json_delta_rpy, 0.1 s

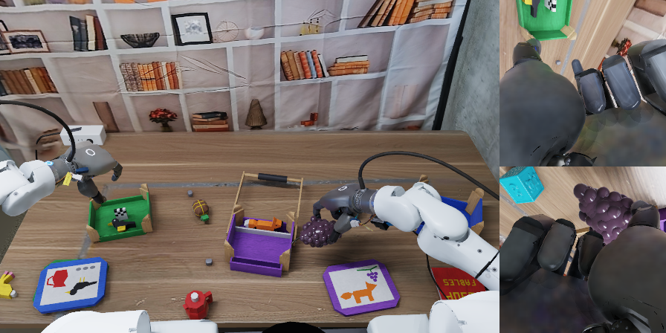R 465 -162 134, -1 -1 -100, -98 -19 1, 58, tips -67 -131 233, -68 -206 232, -28 -136 138, -7 -141 132, 7 -152 120. L 546 383 228, 29 21 -93, 93 -28 23, 50, tips -70 137 222, -70 198 222, -32 148 126, -15 158 120, 5 162 111. Camera -182 47 963, 73 -2 -68, -4 -100 -1

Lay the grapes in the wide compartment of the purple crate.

{"right": {"position": {"x": 3.4, "y": 7.4, "z": -0.1}, "rotation": {"roll": -0.7, "pitch": 0.0, "yaw": 0.1}, "grip": 0.41}, "left": {"grip": 0.55}}
